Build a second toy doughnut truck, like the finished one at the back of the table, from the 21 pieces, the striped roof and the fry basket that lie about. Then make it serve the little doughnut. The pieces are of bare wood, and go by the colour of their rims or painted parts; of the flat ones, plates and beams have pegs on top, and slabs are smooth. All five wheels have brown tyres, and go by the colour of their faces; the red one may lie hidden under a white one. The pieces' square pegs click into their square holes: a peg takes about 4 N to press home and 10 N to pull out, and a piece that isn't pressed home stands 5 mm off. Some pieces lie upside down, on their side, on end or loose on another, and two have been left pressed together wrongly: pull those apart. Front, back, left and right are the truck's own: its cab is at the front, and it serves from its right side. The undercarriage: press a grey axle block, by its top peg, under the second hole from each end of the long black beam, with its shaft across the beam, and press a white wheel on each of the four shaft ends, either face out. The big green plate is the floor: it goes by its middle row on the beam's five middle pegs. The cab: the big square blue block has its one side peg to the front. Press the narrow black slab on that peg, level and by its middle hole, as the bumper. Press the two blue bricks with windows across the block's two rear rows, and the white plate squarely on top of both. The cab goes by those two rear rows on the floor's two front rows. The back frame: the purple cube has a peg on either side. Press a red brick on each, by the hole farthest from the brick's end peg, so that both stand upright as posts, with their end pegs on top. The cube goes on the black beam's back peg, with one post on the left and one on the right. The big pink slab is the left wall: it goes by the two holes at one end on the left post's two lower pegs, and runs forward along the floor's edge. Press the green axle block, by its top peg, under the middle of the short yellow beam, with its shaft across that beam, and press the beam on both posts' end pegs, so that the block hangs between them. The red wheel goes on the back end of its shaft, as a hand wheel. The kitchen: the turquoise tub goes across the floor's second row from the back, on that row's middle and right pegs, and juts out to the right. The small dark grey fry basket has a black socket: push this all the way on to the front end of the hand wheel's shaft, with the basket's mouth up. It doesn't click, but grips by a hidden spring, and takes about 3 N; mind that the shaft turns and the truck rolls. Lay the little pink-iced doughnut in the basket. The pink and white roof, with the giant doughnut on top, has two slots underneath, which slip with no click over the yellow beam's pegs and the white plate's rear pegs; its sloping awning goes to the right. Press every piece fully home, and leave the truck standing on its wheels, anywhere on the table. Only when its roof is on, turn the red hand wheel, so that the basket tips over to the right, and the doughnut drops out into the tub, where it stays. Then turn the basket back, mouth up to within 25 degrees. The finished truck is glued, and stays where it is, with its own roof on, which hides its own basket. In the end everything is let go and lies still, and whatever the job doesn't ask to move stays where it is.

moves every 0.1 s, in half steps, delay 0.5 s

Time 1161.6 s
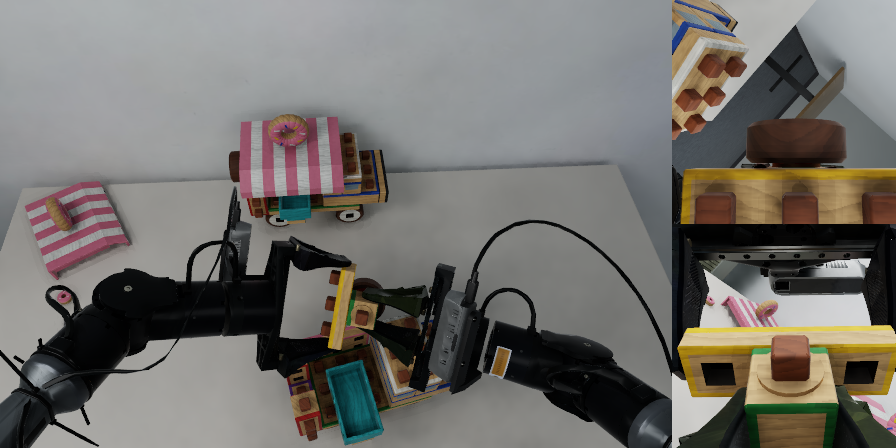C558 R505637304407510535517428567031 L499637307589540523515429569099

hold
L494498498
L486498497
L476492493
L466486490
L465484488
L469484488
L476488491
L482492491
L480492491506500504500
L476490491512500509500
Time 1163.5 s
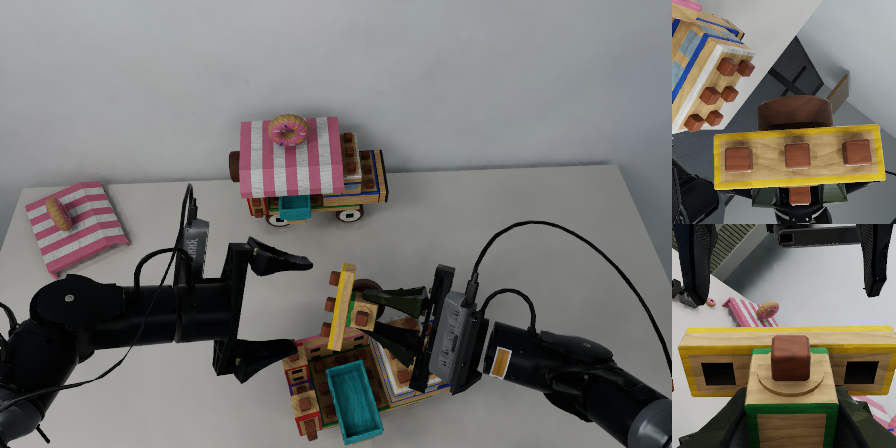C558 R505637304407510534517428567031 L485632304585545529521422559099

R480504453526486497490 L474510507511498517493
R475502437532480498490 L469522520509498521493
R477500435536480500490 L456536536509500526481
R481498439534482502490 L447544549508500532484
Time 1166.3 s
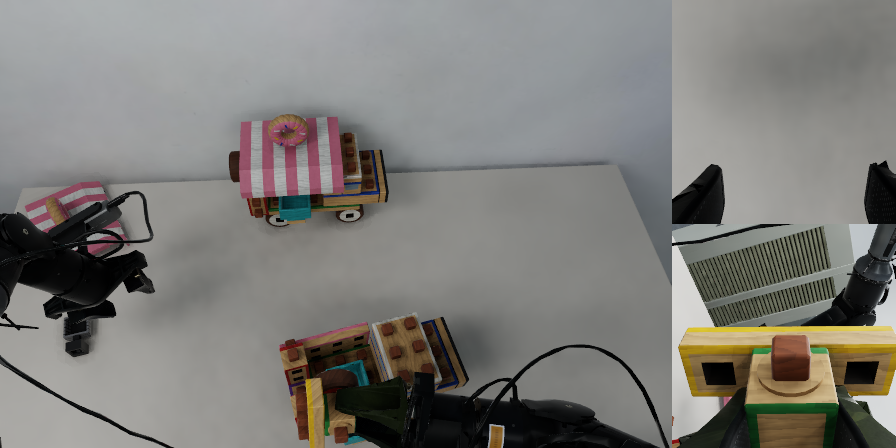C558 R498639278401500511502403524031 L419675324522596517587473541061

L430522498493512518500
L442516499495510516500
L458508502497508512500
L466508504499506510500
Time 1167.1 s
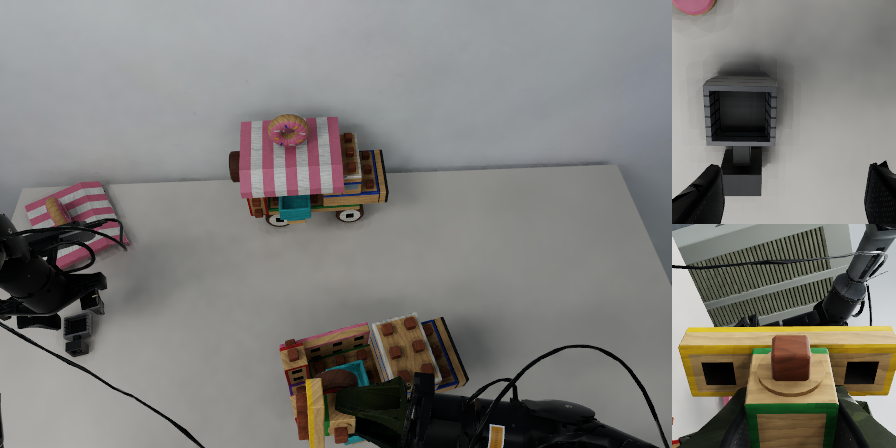C558 R498639278401500511502403524031 L397686321505600502595494531061

L478508507504504508500
L479510509504502506500
L483512509504502506500
L486508507504502504500
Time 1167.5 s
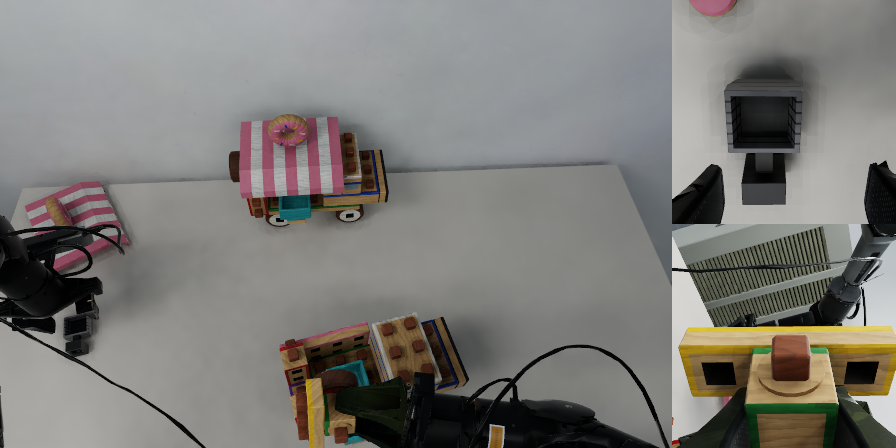C558 R498639278401500511502403524031 L395688321504600499595496530061

L488504507504502504500
L488502505504502504500
L488502505504502504500
L488502503504502504500
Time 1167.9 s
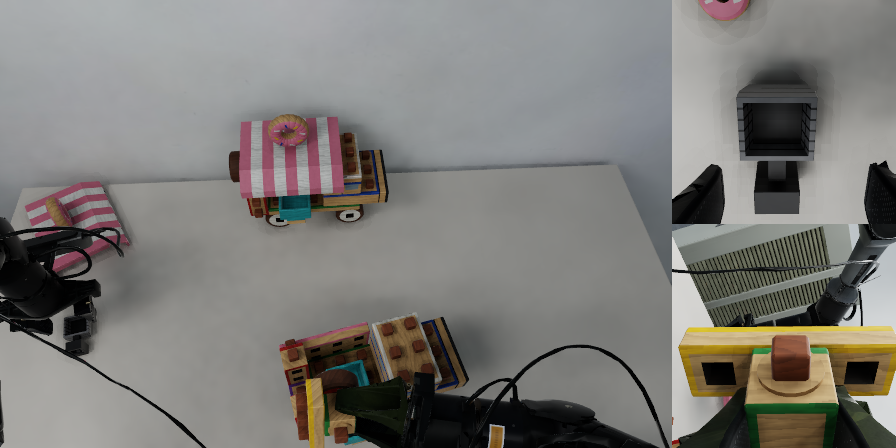C558 R498639278401500511502403524031 L394689321503600499596497529061

L488502503
L490502503
L490502505
L490502505
L490500505
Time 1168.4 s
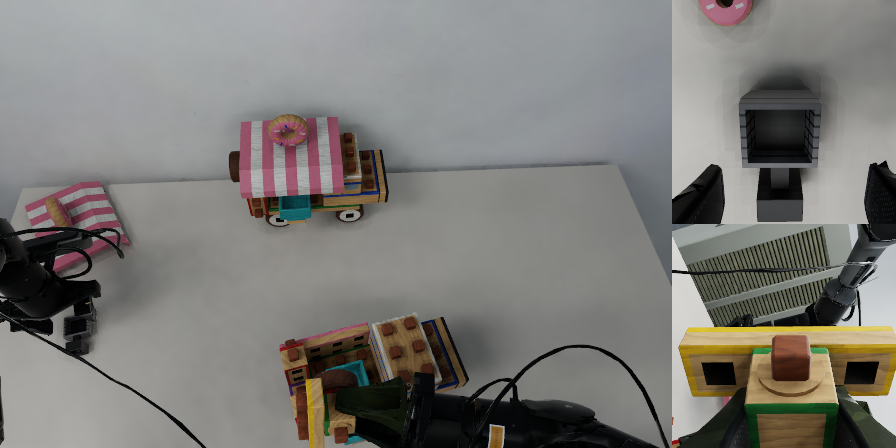C558 R498639278401500511502403524031 L393690321503600499596497529061

L490500503
L490500503
L490500503
L490502505
L490502503
L490500503
L492500502
L492500502
L492500502
L492500502
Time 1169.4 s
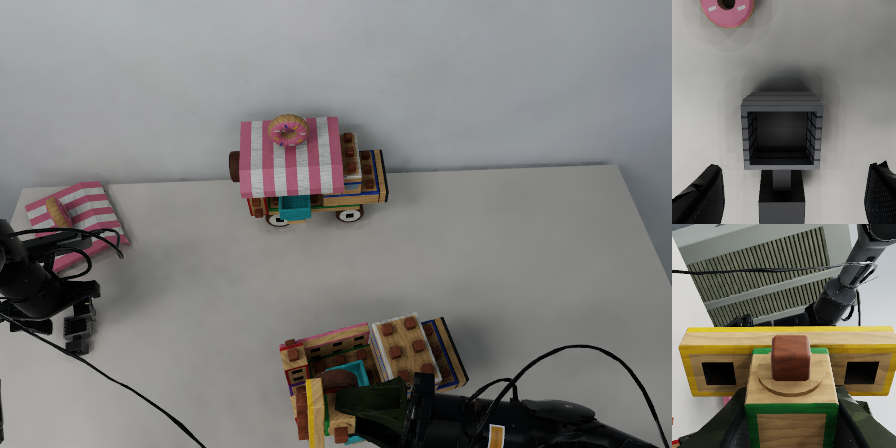C558 R498639278401500511503403524031 L393690321503600500596498529061

L492500502
L494500504
L496500502
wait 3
L498508500
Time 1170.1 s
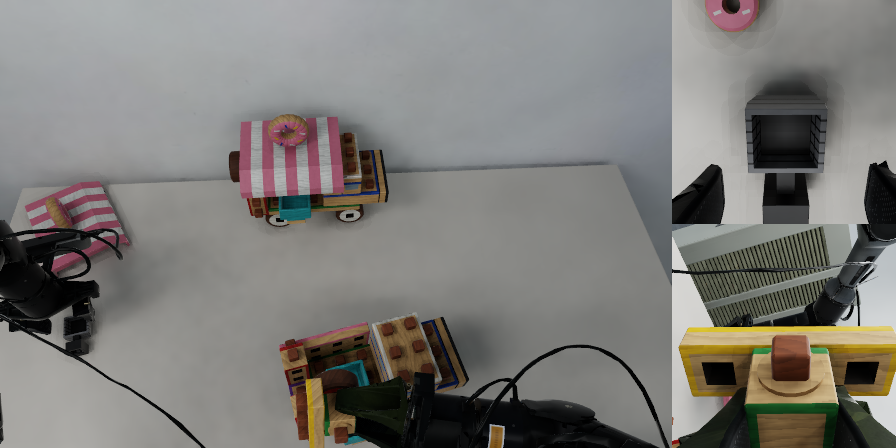C558 R498639278401500511503403524031 L392690321502600501596498528061

L498516500
L498530500500502502500
L498538498
L498540500
L500536500
L502526502
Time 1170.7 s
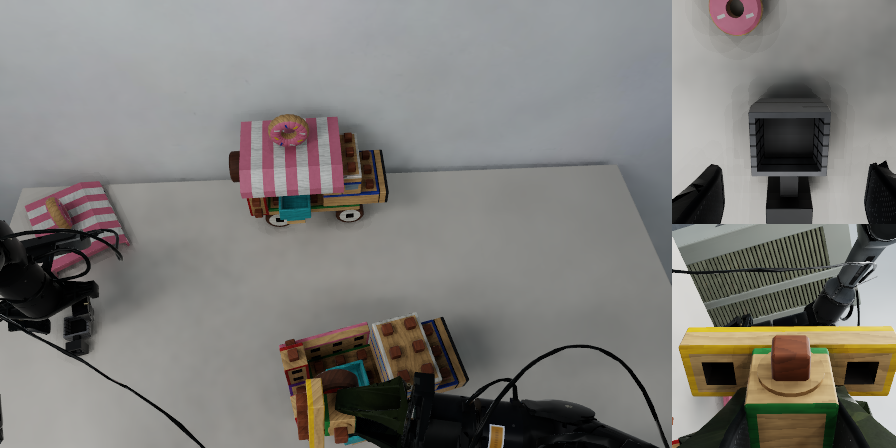C558 R498639278401500511503403524031 L392691321501600501596498528061

L502520502
L502512502
L502506502
L504504500500500500460
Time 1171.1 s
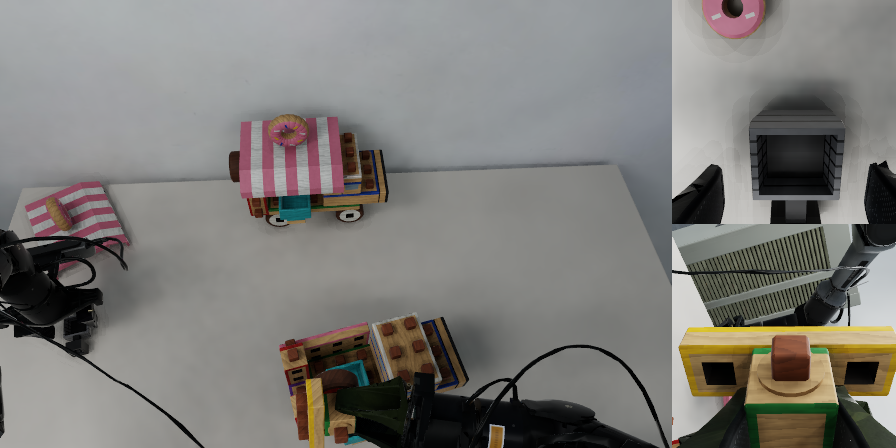C558 R498639278401500511503403524031 L392697321501600501596499528061

L504502500500500500460
L504502500500500500460
L504502500500500500462
L504502500500500500462
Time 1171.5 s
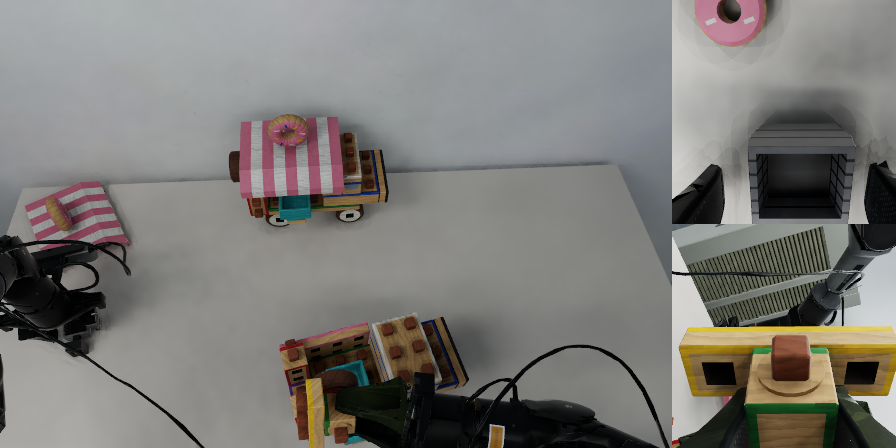C558 R498639278401500511503403524031 L391699321500600501596499528061

L504502500500500500462
L504490500
L504480500
L506464498500510500490
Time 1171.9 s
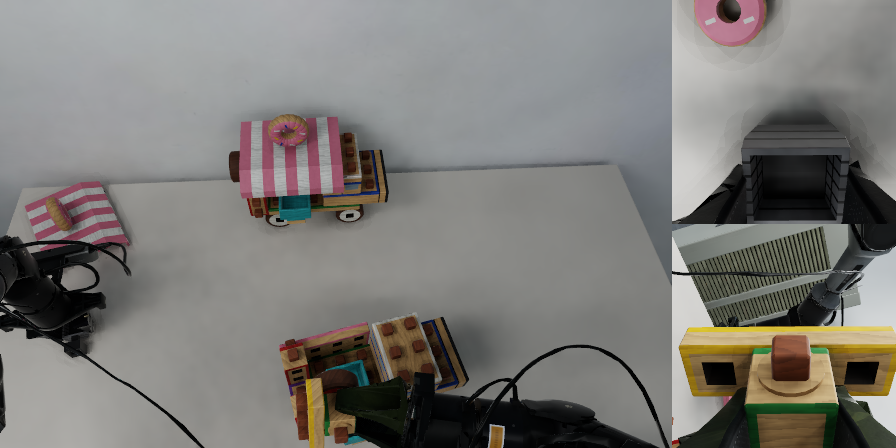C558 R498639278401500511503403524031 L391699321500600501596499528038

L508448496500520500490
L510454495500534502490
L510466497500544502490
L512478497500550502490
L514486493500552500490
L517488491500552500490
L517490489498552500490
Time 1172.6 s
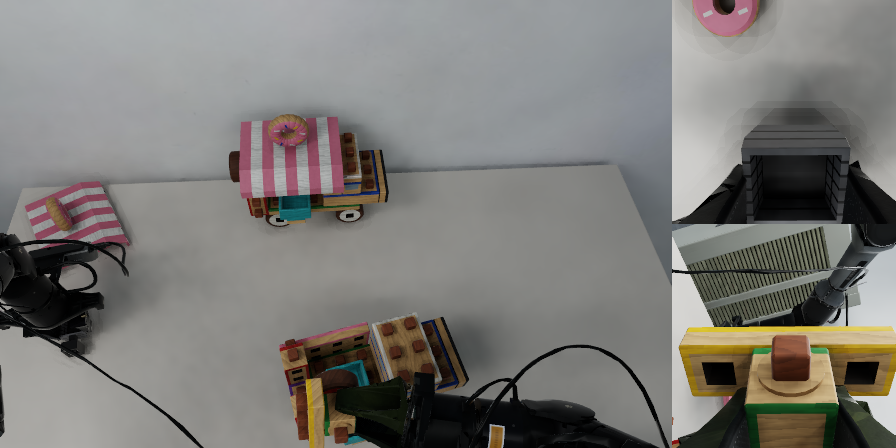C558 R498639278401500511503403524031 L392695320500600501598499520038

L519490491500552502490
L518490493500552502490
L517490491500552502490
L514490493500552500490
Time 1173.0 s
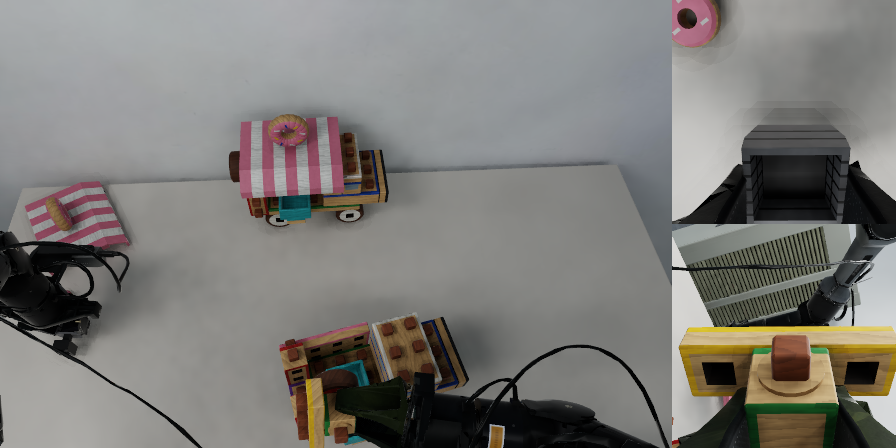C558 R498639278401500511503403524031 L392693319500600501600500493038

L514490493500552500490
L516490493502552502490
L516490493502552502490
L516490495502552502490
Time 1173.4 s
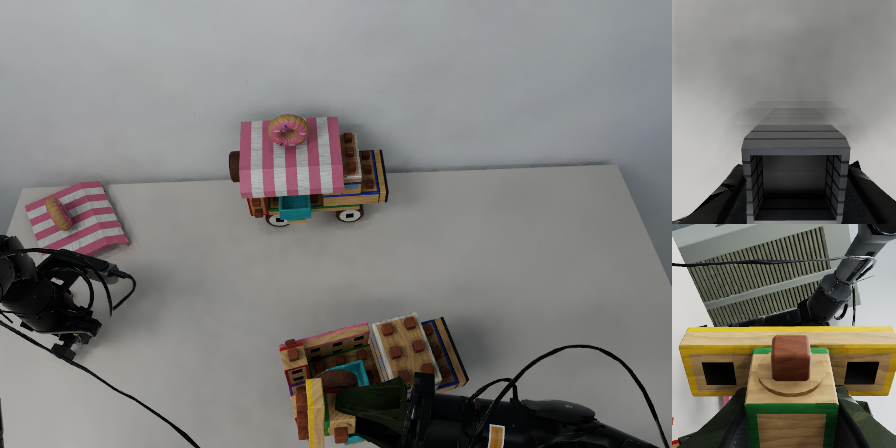C558 R498639278401500511503403524031 L395693317501600500594499466038

L514490495502552500490
L514492495502552500490
L514492493502552500490
L516492493502552500490
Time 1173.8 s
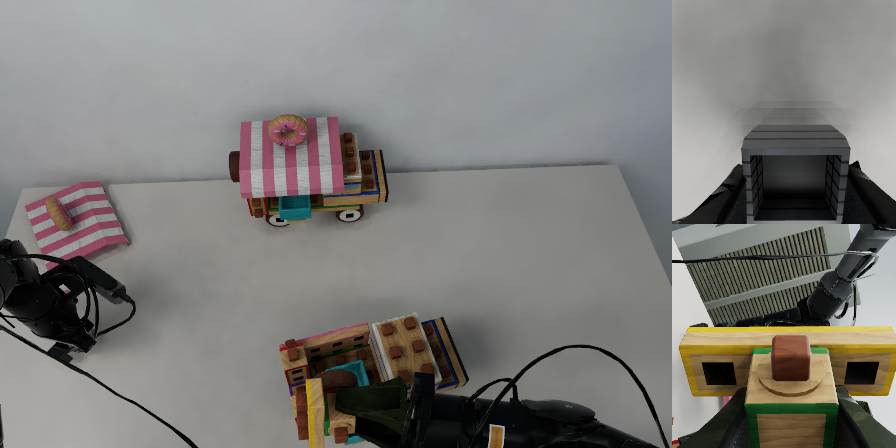C558 R498639278401500511503403524031 L397693315501600499581499441038

L516492495502552500490
L516492495502552500490
L516492495502552500490
L516492493502552500490
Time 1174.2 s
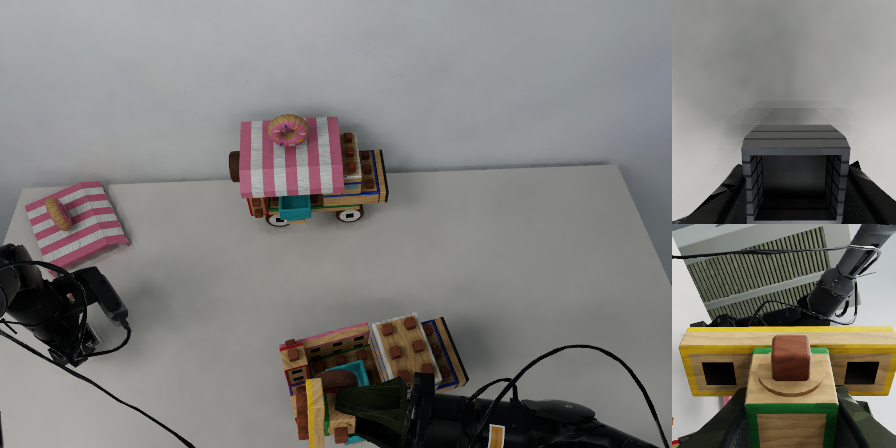C558 R498639278401500511503403524031 L398693314501600499561499421038

L516496493502552500490
L516500493500550500490
L514516497500538500490
L512530499502526500490
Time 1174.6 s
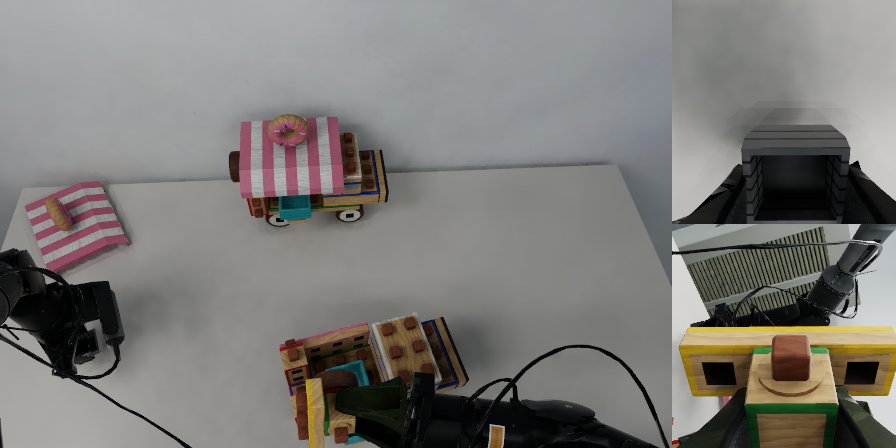C558 R498639278401500511503403524031 L400693312501600499536499407038

L508532500502514500490
L506530502500506500490
L506522502
L508518500
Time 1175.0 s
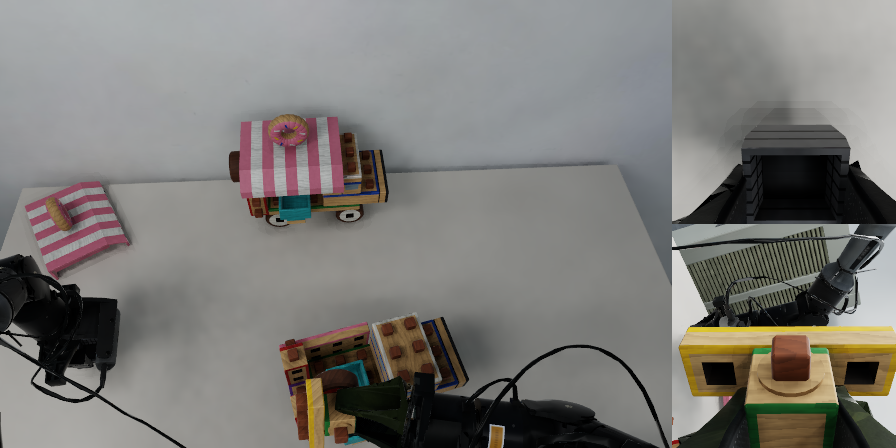C558 R498639278401500511503403524031 L402694310501600499510498401038

L508512500
L508508498
L508506498
L508506498
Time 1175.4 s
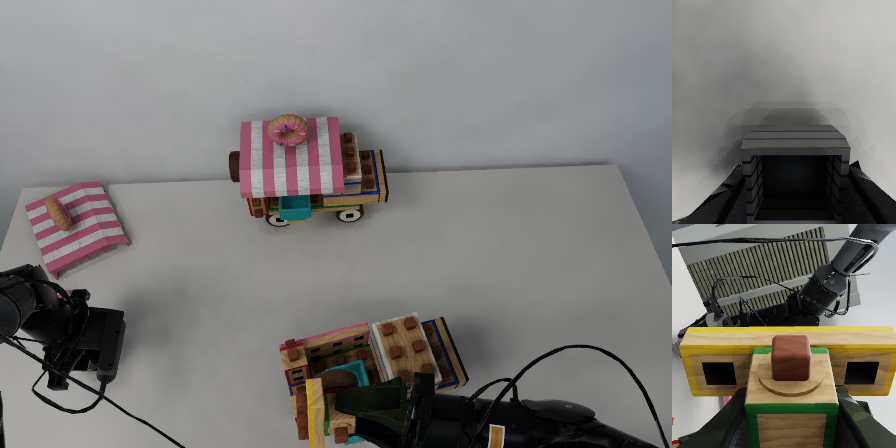C558 R498639278401500511503403524031 L401698311500600500505500400038

L508506496498500498515
L508506496498500498515
L508506496498500498513
L508504498
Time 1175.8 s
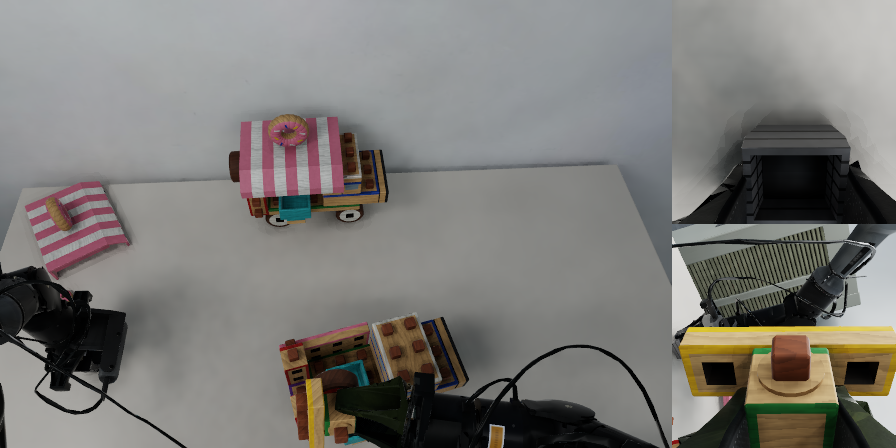C558 R498639278401500511503403524031 L402699311500600500505501400039

L508502498
L506502500
L506502498
L504494498
L504486498
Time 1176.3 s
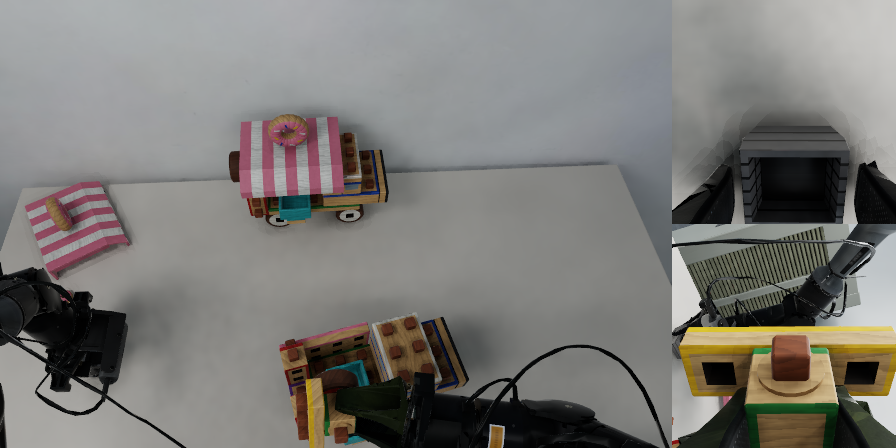C558 R498639278401500511503403524031 L402699311500600501505501400052

L504474498
L504460498
L504454502
L502454504
L500462504
L500468504
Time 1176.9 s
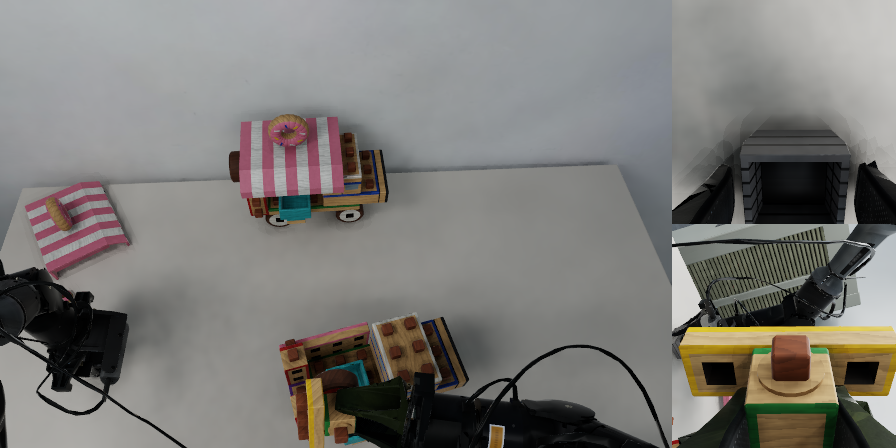C558 R498639278401500511503403524031 L402699310500600500504500400052

L500476504
L500482504
L500484504
L500484504
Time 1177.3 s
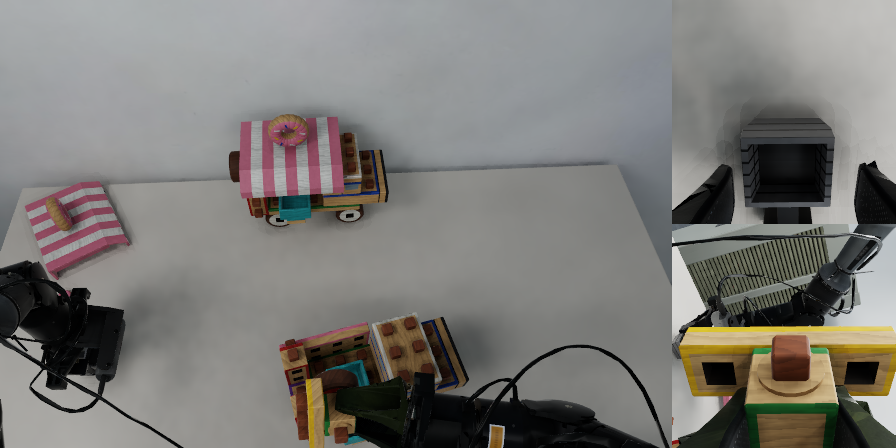C558 R498639278401500511503403524031 L403694310501600499504499400052

L500484504
L500484504
L500484504
L500488504
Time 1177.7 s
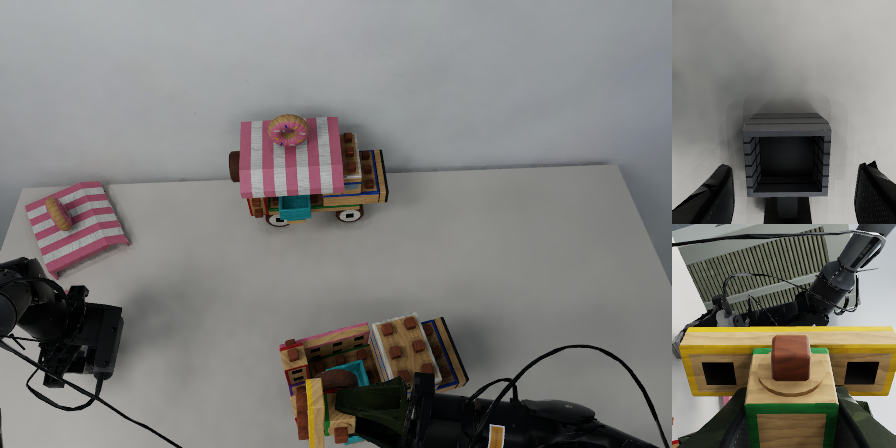C558 R498639278401500511503403524031 L403693310501600499504499400052

L500494502
hold
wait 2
R500500506494498500490 L504490502498500506500
R497498512488498499490 L510482503493500514500
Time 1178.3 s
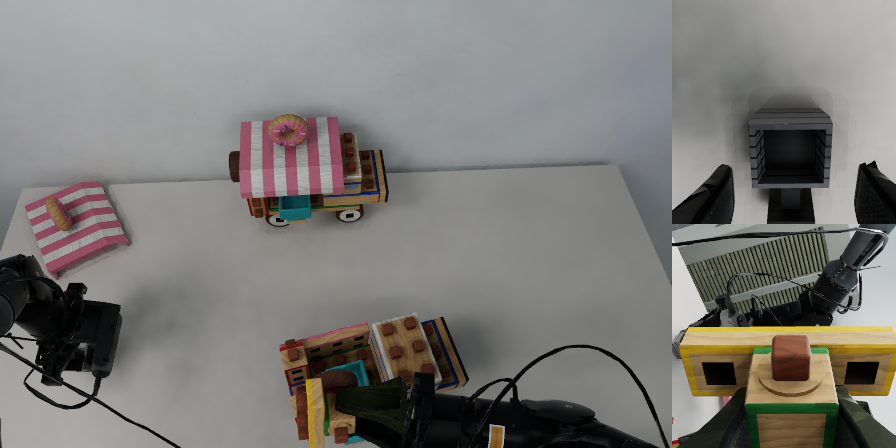C558 R498639278401500511503403524031 L403691311501600500504500400052

R497498522476498495490 L514464505493496528500
R496500536466500492490 L514450505492494538500
R500504546460502490490 L512450505494490544505
R503512552457504486490 L508456502495490548505
R507518556457506484490 L506474500495490548505
R511520561457508482490 L506488500497492550500
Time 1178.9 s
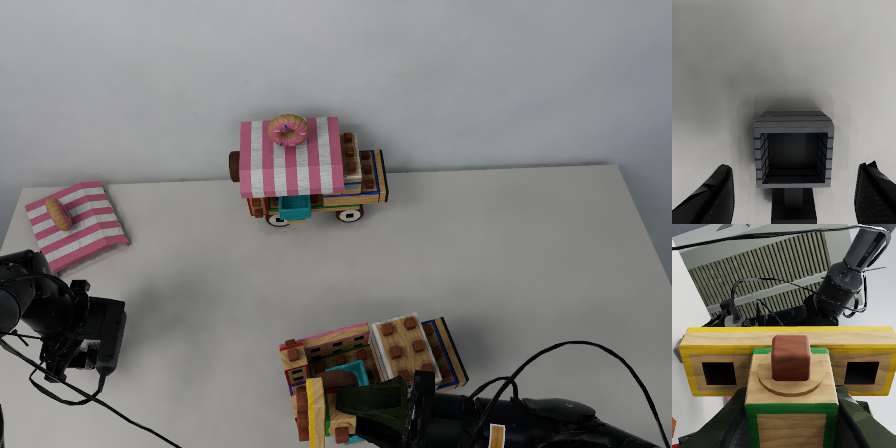C558 R498639278400501510502405530031 L404689311495600497504498400052

R515522563459512480490 L506510498497496550500
R519522565459514480490 L506532496497498550500
R515518549471512484490 L502532492494500534500
R518518545475512487490 L501534488494504532500
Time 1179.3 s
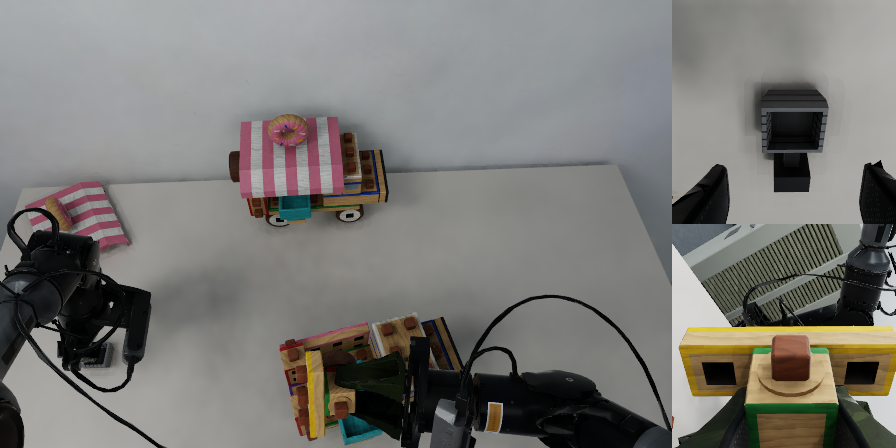C558 R498638284401507509499414551031 L407682312471595493509496400057

R518518545479512487490 L503534490496506530500
R518516545481512489490 L503534488496506530500
R516516541483512489490 L499532490497508524500
R514514537486512491490 L494528492497506520500
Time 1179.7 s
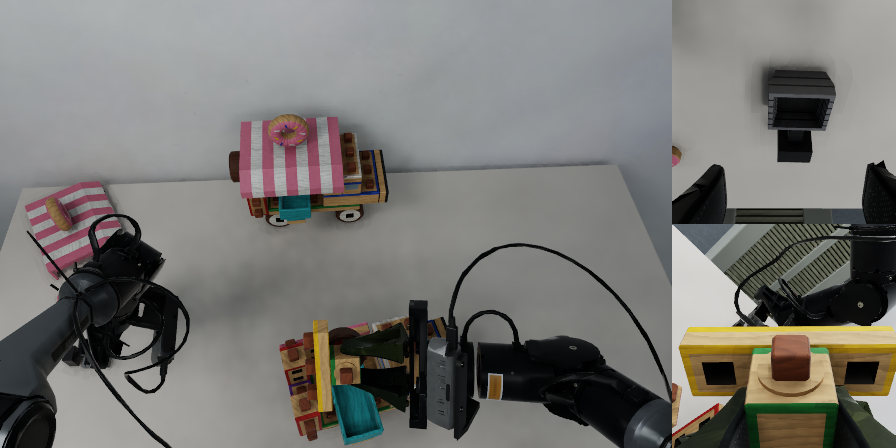C558 R500640291402517510495427568031 L409683313448585494511500401059

R512512535488512491490 L492528494497506516500
R512512533490510491490 L494524494497506514500
R512510533492510492490 L490524493498506508500
R512510531492510492490 L488524495496504506500
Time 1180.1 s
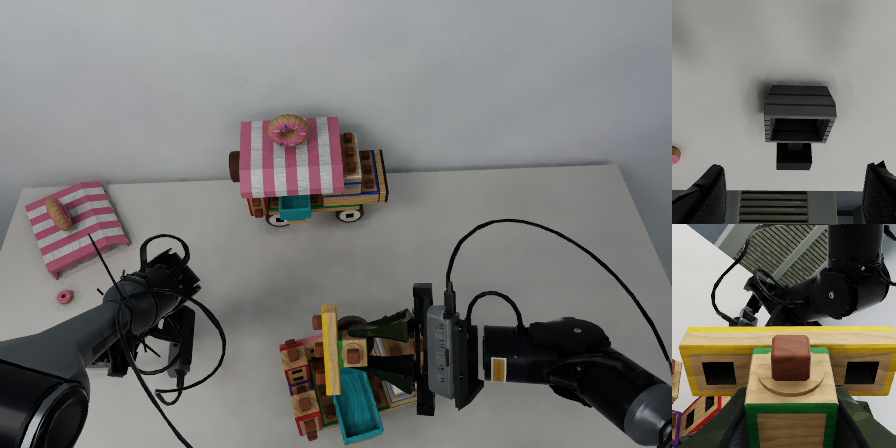C558 R503641295403522512495435576031 L410687312437577496508501400059

R510510529494510494490 L488524495496504502500
R509510526496508494490 L490520495
R507508522498508496490 L492516496
R507508522500506496490 L492514496
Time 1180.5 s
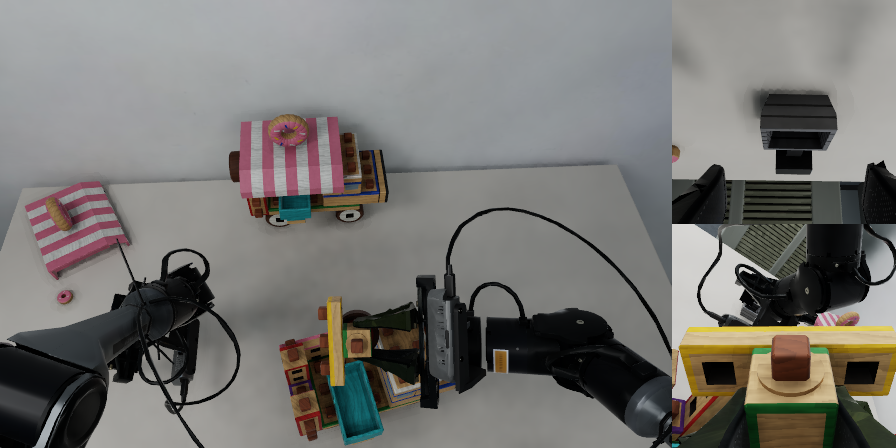C558 R504642298404526513495441580031 L409689312431572497506503400059

R507508520500506496490 L494514494
R505506520500506496490 L494514494
R505506518500506496490 L494514494
R505506518502506496490 L494514494
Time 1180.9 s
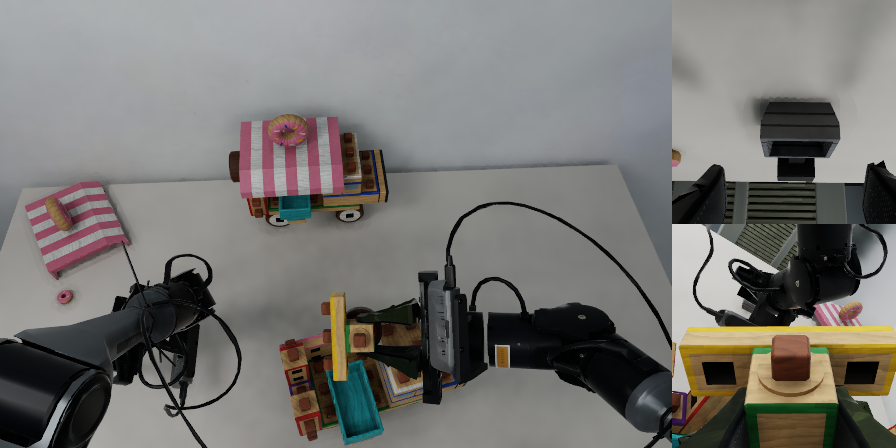C558 R505642298405527514496443582031 L409690312431572498505503400059

R505506518502506496490 L494514494
R505506518502506496490 L494510496
R505506518502506496490 L496506498
R505506518502506496490
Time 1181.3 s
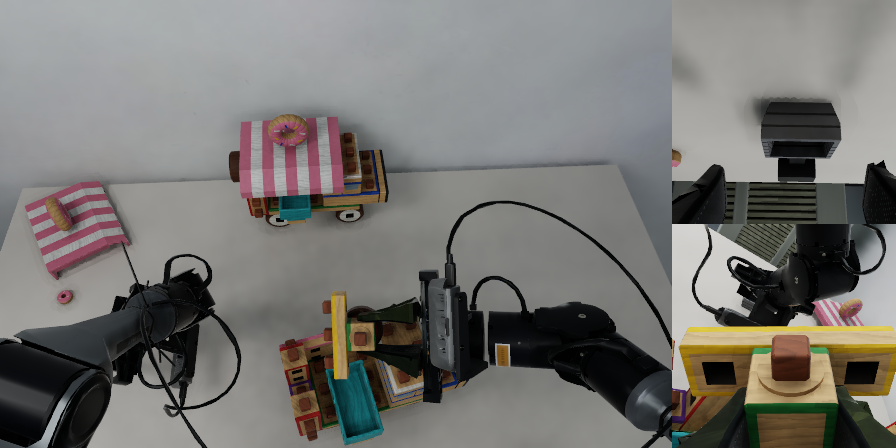C558 R505642299405527514496443582031 L408690312431572498505503400059

R505506518502506496490
R503504516
R503502510
R502502506
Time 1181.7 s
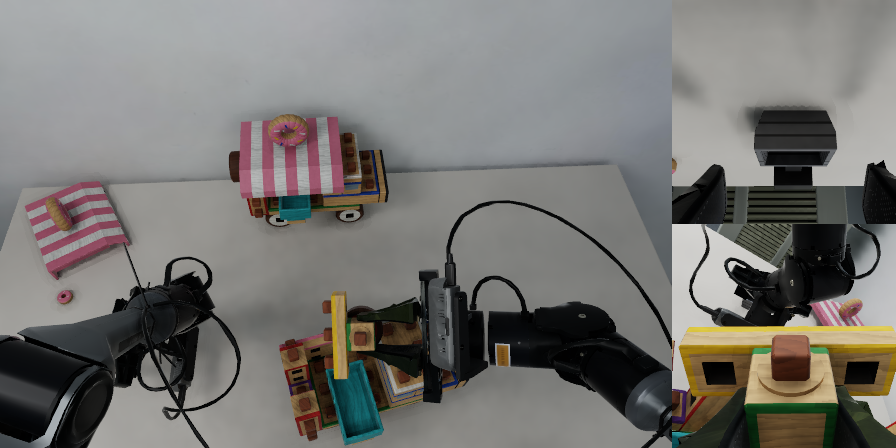C558 R505642299405527514496443582031 L408692311431572498505501400059

hold
hold
R502502502496502500490 L496504500
R502504502490504499490 L490506499
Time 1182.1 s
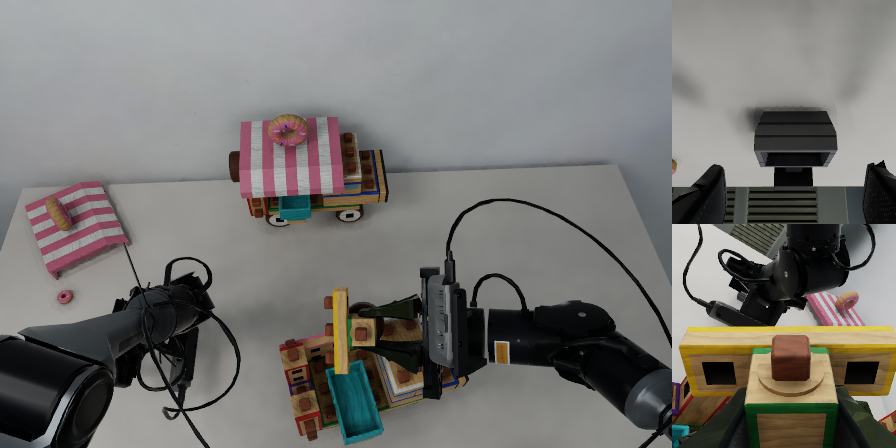C558 R505643301406528516497443582031 L408692311431572498504501400059

R502506504482510499490 L482514499
R502508508476512499490 L474518499
R502508506476512499490 L474522501
R502506504480512501490 L474522501
R500504502484508501490 L480520501
R500502498488506499490 L482518501
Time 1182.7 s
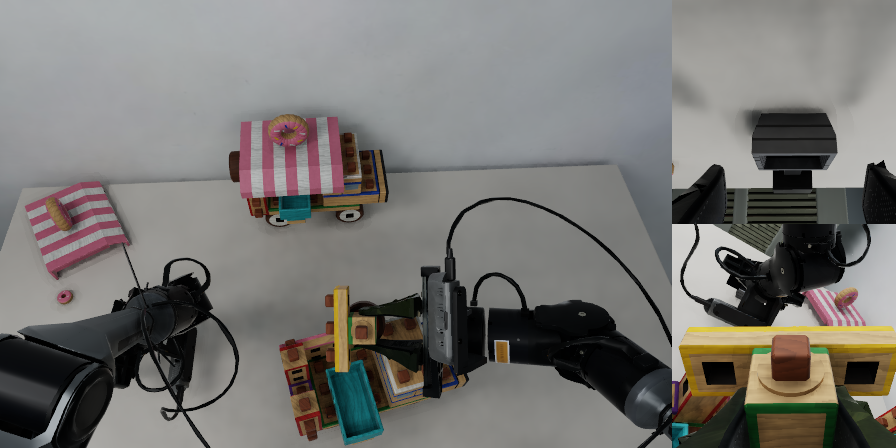C558 R506643301406530518500448585031 L406693311431572497505501400059

R498500496492504500490 L488514501
R498500494 L492510502
R498496494 L496504502
R498496492
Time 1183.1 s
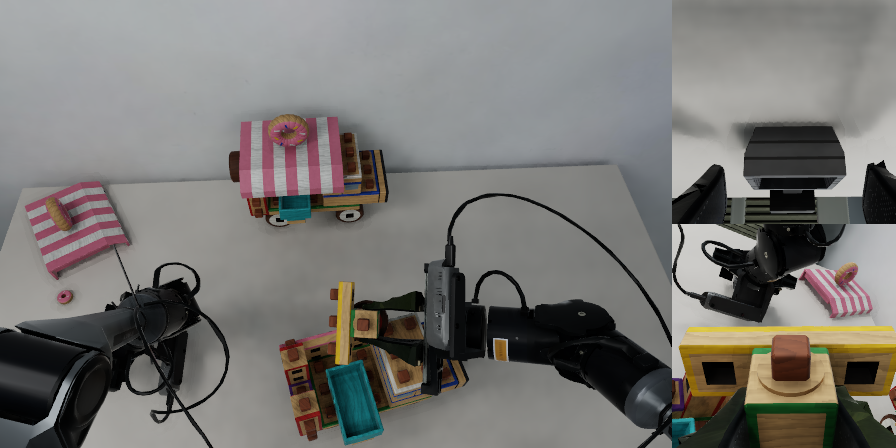C558 R506645303408532521505456590031 L402697311431572497505500400059

R496496492 L500500500500498500460
R496496492 L500500500500498500460
R498496492 L500500500500500500460
R498496494 L500500500500500500462
